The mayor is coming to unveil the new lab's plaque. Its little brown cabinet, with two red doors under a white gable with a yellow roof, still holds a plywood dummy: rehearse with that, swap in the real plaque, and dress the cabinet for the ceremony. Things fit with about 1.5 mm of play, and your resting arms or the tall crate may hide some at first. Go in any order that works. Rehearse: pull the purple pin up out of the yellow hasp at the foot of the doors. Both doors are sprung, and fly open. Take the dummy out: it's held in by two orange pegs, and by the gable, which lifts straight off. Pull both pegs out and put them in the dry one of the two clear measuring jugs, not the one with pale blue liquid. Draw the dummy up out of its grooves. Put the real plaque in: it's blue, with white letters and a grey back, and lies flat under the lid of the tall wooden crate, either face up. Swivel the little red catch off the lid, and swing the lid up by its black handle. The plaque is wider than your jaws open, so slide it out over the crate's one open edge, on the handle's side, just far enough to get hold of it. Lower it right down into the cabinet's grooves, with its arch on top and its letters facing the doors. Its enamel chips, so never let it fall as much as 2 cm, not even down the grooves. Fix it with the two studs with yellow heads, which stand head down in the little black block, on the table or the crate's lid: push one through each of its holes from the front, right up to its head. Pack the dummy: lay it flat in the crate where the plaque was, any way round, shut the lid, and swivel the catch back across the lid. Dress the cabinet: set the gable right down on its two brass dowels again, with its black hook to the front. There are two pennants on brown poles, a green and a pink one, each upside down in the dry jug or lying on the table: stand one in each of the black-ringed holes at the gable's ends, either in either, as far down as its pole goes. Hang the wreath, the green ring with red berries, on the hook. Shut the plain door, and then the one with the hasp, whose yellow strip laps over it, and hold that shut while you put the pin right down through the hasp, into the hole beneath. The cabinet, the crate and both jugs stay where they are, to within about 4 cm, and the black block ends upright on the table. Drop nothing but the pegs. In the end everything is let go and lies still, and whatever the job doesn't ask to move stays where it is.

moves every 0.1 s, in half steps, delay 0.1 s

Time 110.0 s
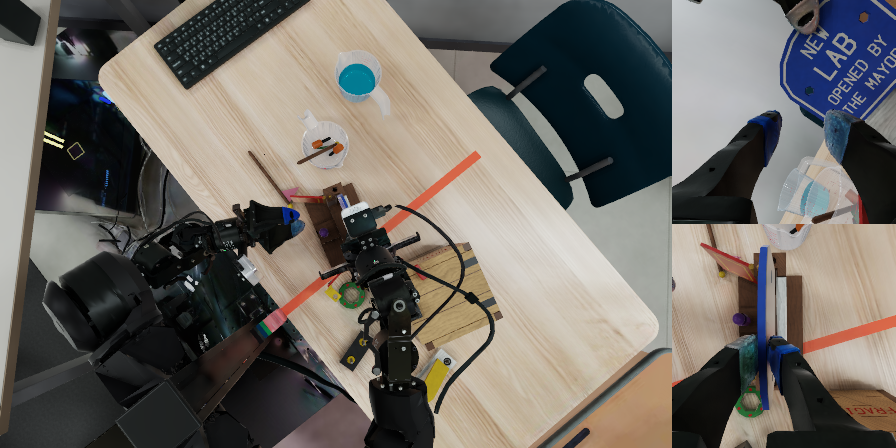C586 R505718262479583552593501536005e518683182 L484721266597485517521589459029e398697229

R498514500495498497496
R498514500493500497496
R496514503493500497496
R496514503493498497496
R499514504493500497496
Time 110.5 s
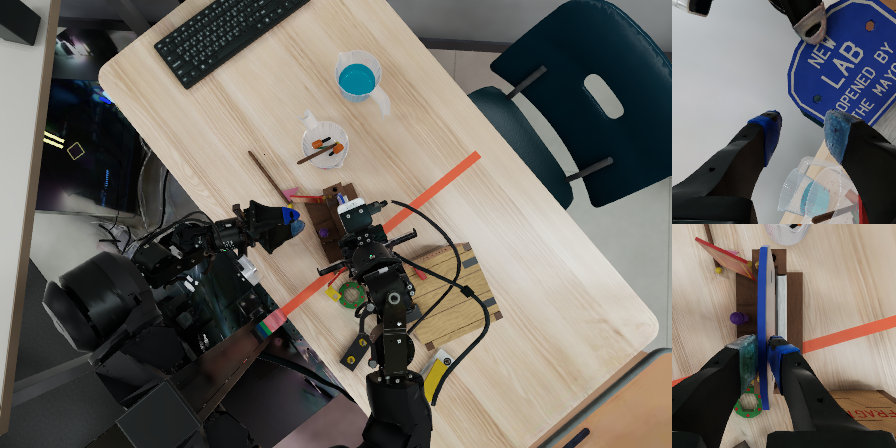C586 R505721263480585549593500537005e517683184 L484721266597485517521589459029e398697229

R499514504491500498496
R497510505493498497496
R499512504495498497496
R497514505495500497496
R497510505
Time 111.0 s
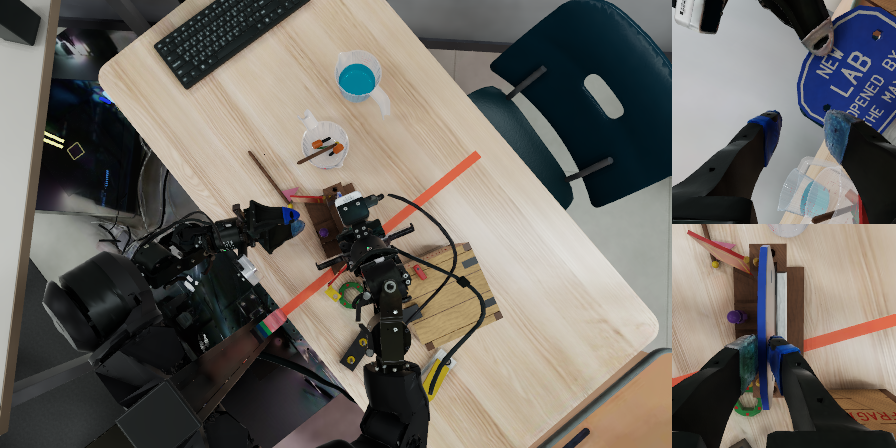C586 R504724264482587545593501537005e516684187 L484721266597485517521589459029e398697229

R498510502
R500514500
R498514500
R500514500
R500514500
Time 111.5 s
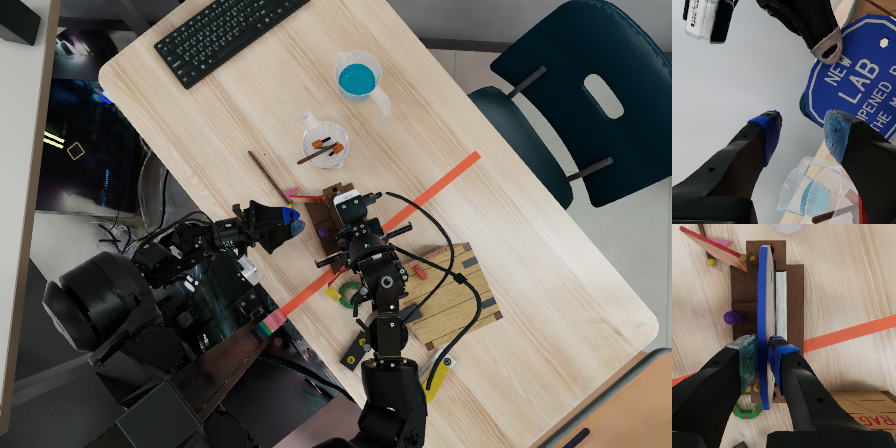C586 R504726265482588544593500537005e516684188 L484721266597485517521589459029e398697229

R500514500
R500514500
R500516500
R500514500
R500514500
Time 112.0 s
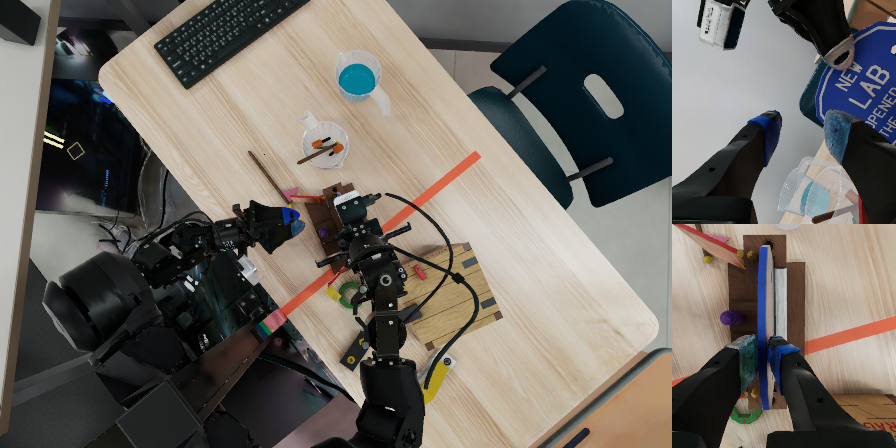C586 R504730265482588544593501537005e515685188 L484721266597485517521589459029e398697229

R500516500
R500514500
R500512500
R500514500
R500514500
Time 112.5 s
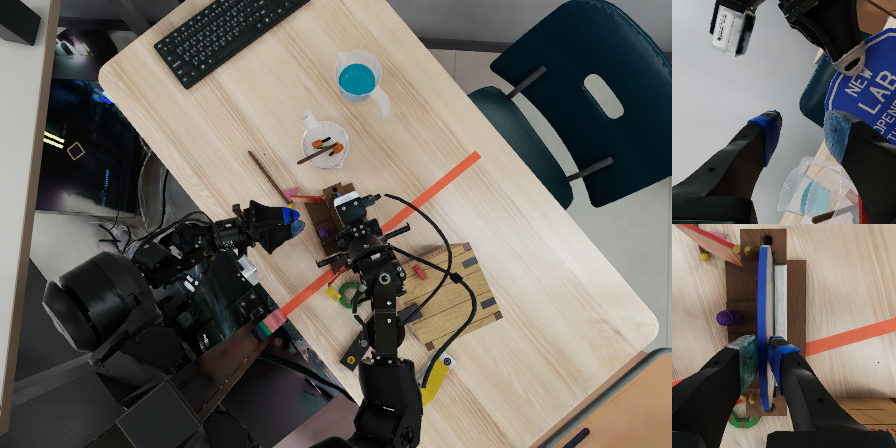C586 R504733265482588544593501537005e514686188 L484721266597485517521589459029e398697229

R500514500
R500516500
R500514500
R500514500
R500514500
